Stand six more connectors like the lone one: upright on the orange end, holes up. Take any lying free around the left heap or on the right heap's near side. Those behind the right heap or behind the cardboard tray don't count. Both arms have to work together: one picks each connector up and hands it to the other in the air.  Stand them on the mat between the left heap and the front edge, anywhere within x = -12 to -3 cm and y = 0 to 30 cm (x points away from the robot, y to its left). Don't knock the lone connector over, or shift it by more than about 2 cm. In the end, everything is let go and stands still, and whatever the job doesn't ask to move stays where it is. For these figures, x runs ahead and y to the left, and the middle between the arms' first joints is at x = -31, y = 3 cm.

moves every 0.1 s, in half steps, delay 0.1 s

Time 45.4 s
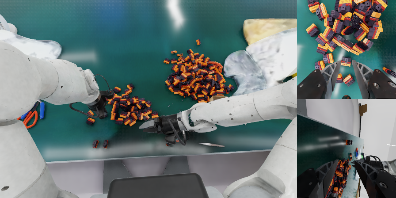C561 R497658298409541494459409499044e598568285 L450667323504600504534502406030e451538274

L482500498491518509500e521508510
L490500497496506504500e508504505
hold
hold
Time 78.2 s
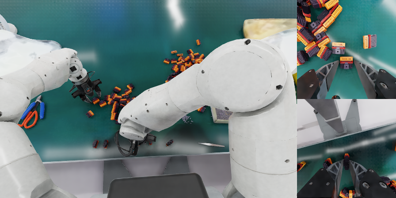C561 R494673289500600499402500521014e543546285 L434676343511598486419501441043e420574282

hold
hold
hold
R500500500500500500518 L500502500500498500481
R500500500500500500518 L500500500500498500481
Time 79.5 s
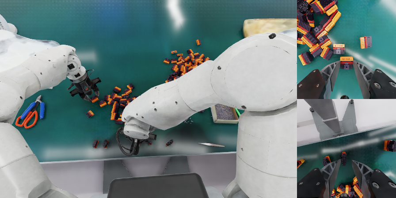C561 R492668290486599501402486517031e551544284 L433671343510599488415502447032e418571280

R489482507500492534500 L506476501511532493490
R489484507500492534500 L506476501513532493490
R489484507500494536500 L506476501513534493490
R489486505500494536500 L508476499511534491490
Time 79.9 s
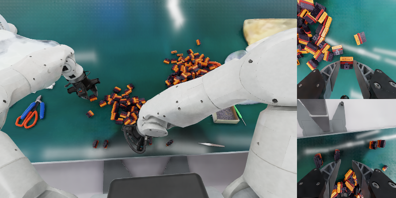C561 R488665292461592501408462510031e562544286 L434667342511599493405508471032e414568276

R487486505500494534500 L508476499511534491490
R487486505500492534500 L506478499513532491490
R487486505500492536500 L504476498513534493490
R489486505498494534500 L494476495510534499490
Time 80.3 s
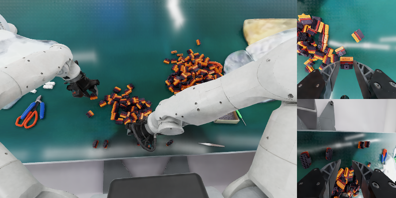C561 R485662294439579499421439502031e572549287 L436663342517599498401517496032e412565273

R489486505498494534500e535530510 L494476497512534497490
R489486509500492536500 L500478498513532493490
R489490509501494528500 L504478498509526493490e492488485
R489492509500496522500 L508476499509522495490e503480490
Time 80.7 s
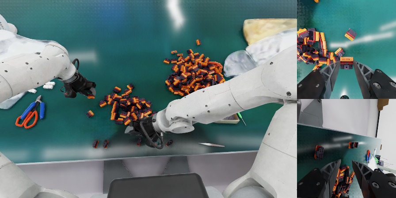C561 R482658295422563496437422498031e579555289 L436659341520598502404519520032e412561270

R494494503499498512500 L500486500506512501490
L500494500
hold
hold
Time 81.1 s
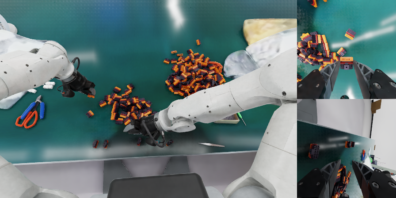C561 R481658296419559495441419497031e580557290 L436657341519598503405518526032e412558269

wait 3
L507502491500504498490
L514502483502508498490
L518502478504512498490e509474493
L518502478504514498490e517468494
L515502475502514500490
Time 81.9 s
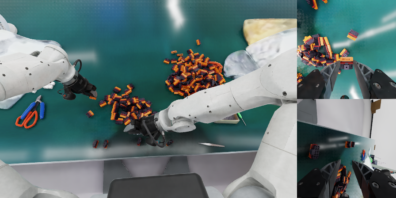C561 R481658295419559495441419497031e581557290 L439658338522598504408519533032e412556267

L517504476504514498490
L521502476504514496490
L519502476504514496490e515474493
L518502478504514498490e521470496
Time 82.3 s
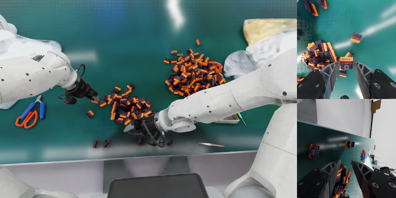C561 R481658295419559495441419497031e581557290 L443658334524597506412520543032e412553265

L515504473504514500490
L517504476504516498490
L519502476504516498490
L519502476504514498490
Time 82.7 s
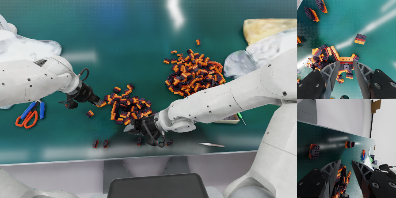C561 R481658295419559495441419497031e581557290 L446659329525597506417518552032e413550264

L519502476504514496490
L516504478504514496490e501490492
L519502476504514498490e503490492
L517504476504514500490
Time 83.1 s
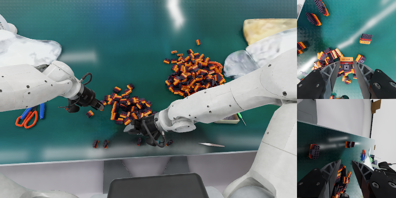C561 R481658295419559495441419497031e581557290 L450660324527596506423518561032e412549261

L520502478504514498490
L519504476504514496490
L519502476504516496490
L519502476504514498490
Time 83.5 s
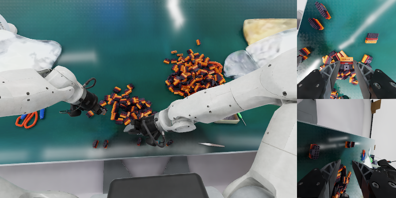C561 R481658295419559495441419497031e581557290 L453660320530595507430517569032e411548259

L518502478504514498490
L519504476504514498490
L519504476504514496490
L519504476504516496490
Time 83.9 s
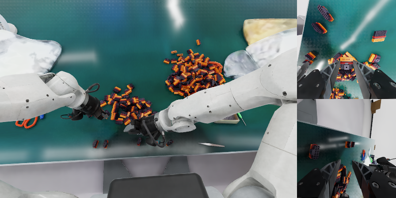C561 R481658295419559495441419497031e581557290 L457661315532595507437515576032e410548258

L517504476504514498490
L519502476504514498490
L518502478504514498490
L518502478504514498490
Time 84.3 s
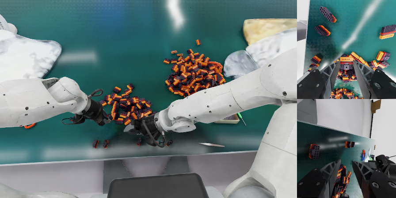C561 R481658295419559495441419497031e581557290 L461662311534594507446514583032e410548256

L519504476504516498490
L519504476504516496490
L517504476504514496490
L517504476504514498490
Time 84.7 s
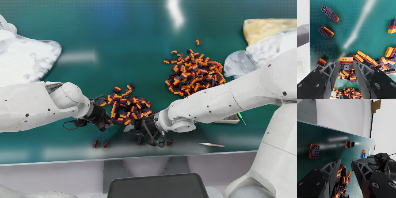C561 R481658295419559495441419497031e581557290 L464662306536593506455512589032e409548255

L518504478504514498490
L518502478504514498490
L518502478504514498490
L519504476504514498490
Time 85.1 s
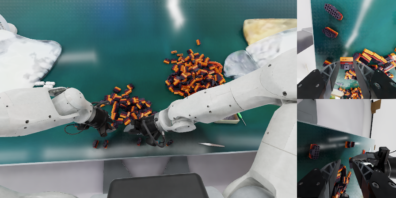C561 R481658295419559495441419497031e581557290 L468663302538592506464509593032e409548255

L519504476504514498490
L518504478504514496490
L516502480504514496490
L510502485502510498490
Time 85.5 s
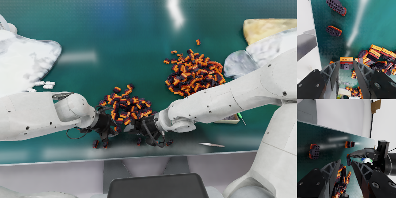C561 R481658295419559495441419497031e581557290 L472663297540591505474507596032e409548255

L511502487504510500490
L513500487504512498490
L511500489502508498490
L509498495502510500490
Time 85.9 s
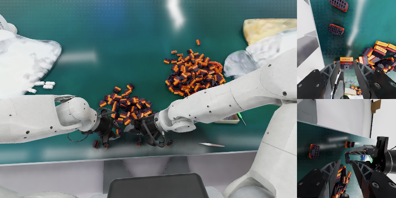C561 R481658295419559495441419497031e581557290 L474664295542591504480505598032e409548255

L509498495504514498490
L511496495504516498490
L511496495504514498490
L512494497504514498490
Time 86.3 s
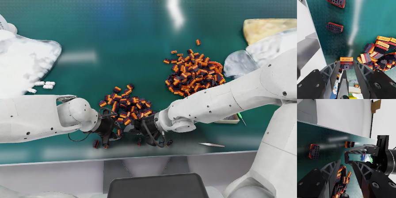C561 R481658295419559495441419497031e581557290 L476663295543590503489502599032e409548255

L513494495504512498490
L516490498502508500490
L522486498
L524484501
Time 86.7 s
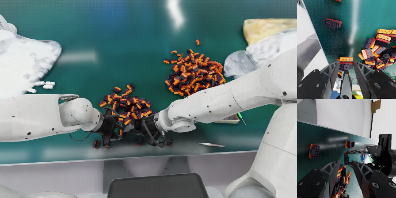C561 R481658295419559495441419497031e581557290 L479661294544590502494500600032e410547256

L524484501
L514490501
L504496500
hold
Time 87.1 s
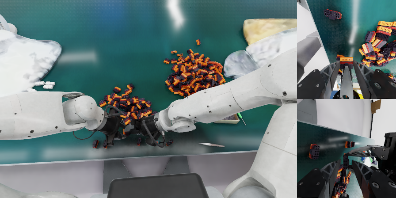C561 R481658295419559495441419497031e581557290 L482659294544590502494500600032e411546256

hold
R500500500500500500478
R500500500500500500478
R500500500500500500487
